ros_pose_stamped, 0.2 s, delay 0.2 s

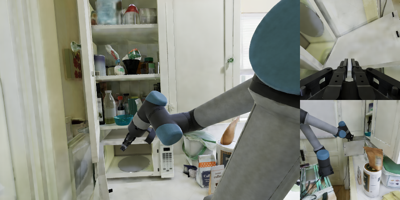R 430 194 315, 58 27 -76, -64 73 -23, 8. Camera -184 412 575, 86 -51 -8, -51 -86 -4
pose: {position: {x: 0.4298, y: 0.1940, z: 0.3147}, orientation: {x: -0.364, y: 0.866, z: 0.014, w: 0.343}}
gripper: {position: 0.0081}

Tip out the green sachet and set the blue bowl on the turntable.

pose: {position: {x: 0.5068, y: 0.1370, z: 0.3954}, orientation: {x: -0.020, y: 0.887, z: -0.032, w: 0.461}}
gripper: {position: 0.0222}
